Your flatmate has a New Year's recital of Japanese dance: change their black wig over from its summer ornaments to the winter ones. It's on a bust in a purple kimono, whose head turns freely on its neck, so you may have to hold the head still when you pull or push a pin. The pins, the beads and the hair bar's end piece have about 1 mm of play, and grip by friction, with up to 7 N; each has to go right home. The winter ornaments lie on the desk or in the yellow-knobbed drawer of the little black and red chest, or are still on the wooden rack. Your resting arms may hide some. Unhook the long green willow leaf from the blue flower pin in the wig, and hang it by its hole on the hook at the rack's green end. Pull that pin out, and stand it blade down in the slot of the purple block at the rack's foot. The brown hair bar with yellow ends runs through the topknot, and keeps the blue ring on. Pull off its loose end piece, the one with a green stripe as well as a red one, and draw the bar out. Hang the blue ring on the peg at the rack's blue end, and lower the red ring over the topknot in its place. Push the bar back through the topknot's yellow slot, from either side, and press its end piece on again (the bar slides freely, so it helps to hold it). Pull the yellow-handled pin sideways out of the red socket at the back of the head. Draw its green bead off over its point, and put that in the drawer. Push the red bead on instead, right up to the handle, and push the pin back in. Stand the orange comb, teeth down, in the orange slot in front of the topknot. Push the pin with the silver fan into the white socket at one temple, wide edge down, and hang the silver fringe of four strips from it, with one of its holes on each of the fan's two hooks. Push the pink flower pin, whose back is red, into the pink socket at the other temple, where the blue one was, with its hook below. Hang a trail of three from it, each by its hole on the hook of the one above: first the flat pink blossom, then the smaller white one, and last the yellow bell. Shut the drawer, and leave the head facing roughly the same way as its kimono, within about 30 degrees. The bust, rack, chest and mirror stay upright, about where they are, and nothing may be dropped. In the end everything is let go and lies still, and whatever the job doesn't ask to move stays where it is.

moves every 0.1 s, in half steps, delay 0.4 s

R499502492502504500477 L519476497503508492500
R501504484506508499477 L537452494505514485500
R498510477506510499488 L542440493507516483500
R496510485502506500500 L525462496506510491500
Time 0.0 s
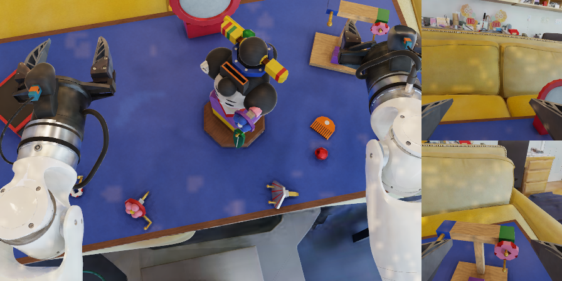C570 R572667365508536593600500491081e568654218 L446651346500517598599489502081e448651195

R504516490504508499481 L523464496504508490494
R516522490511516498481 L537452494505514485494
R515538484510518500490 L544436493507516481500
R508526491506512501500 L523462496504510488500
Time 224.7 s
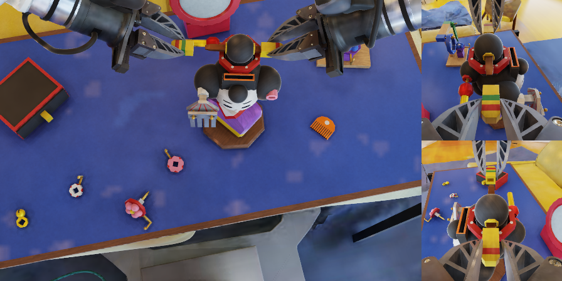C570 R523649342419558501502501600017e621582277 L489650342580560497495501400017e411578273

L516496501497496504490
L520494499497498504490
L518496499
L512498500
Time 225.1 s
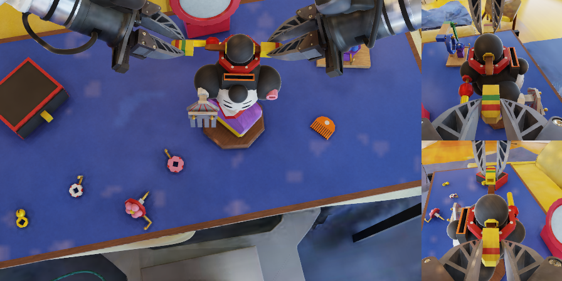C570 R523649342419558501502501600017e621582277 L489650342580560497496500400017e411578273

L511500498
L514500498
L512498498
L512498500
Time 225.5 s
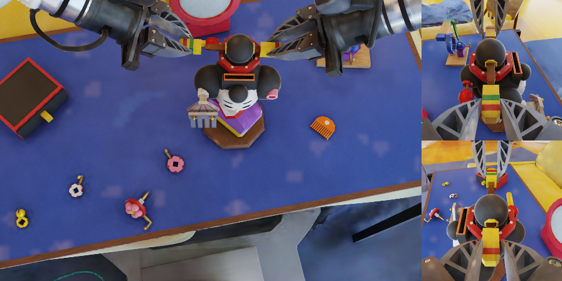C570 R523649342419558501502500600016e621582277 L492649342579562497497499400017e412576274

L514498500
L512498500
L506500499
hold
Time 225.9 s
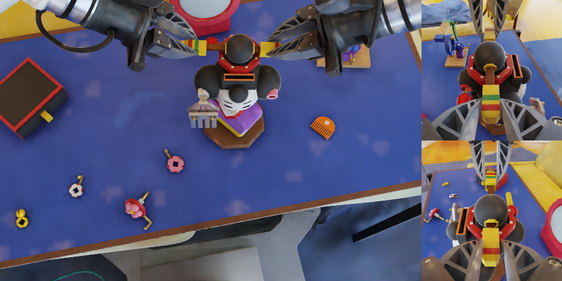C570 R523649342419558501502500600016e621582277 L494649342579562497497499400017e412576275

hold
hold
L506500499
L512500498
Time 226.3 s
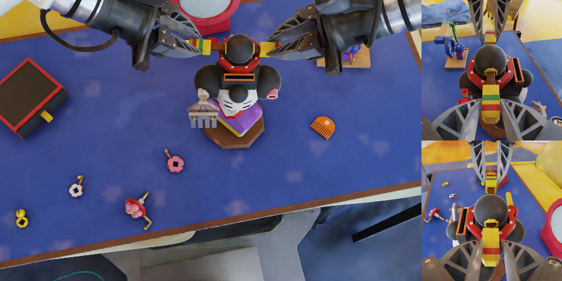C570 R523649342419558501502500600016e621582277 L495649342579562497497499400017e413576275

L514500498
L514502498
L514502498
L516502499
L511502498
L507500497
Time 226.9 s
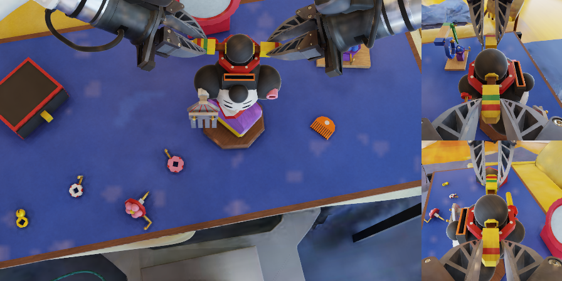C570 R523649342419558501502500600016e621582277 L497649343579562497497499400017e413576275

L507500497
L507500497
L507500497
L507500497
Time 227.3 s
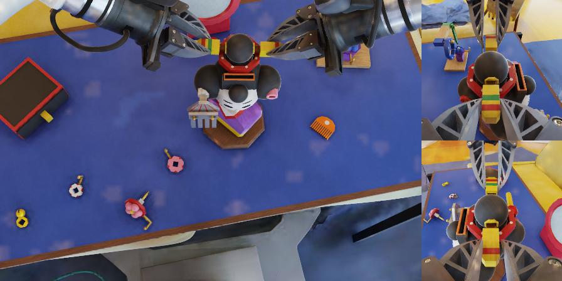C570 R523649342419558501502500600016e621582277 L499649343579562497497499400017e413576276

L507500497
L507500497
L507500497
L507500497
L507500497
L507500497
L507500497
R500500500500500500514 L502500498
R500500500500500500514 L498500498
R502502502500500500510 L496500497500500500517
R504502503 L496500497500500500517
R504500503 L498498500500500500513
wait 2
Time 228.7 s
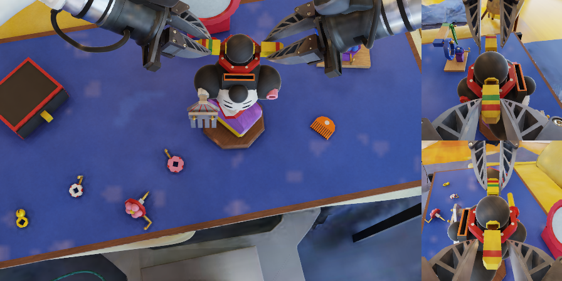C570 R522649341419558501501501600028e621582277 L499649342579562497497499400018e413576276

hold
hold
R500500502500500486500
R500500502501500470500
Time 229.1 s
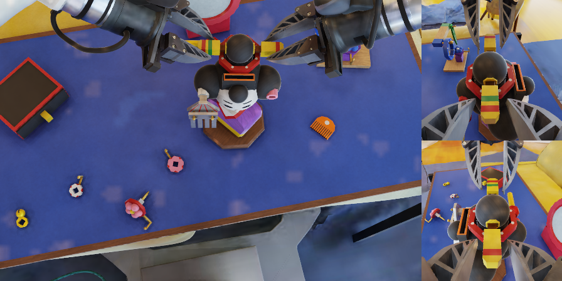C570 R523650341419558501501501600029e620581277 L499649342579562497497499400032e413576276

R494494499502498466500 L488492500
R494494499501498468500 L480486501
R494494501503498482500 L485490504
R494494501502498490500 L488492502
R500500500500498488500 L488490500
R498498500502498490500 L486490502
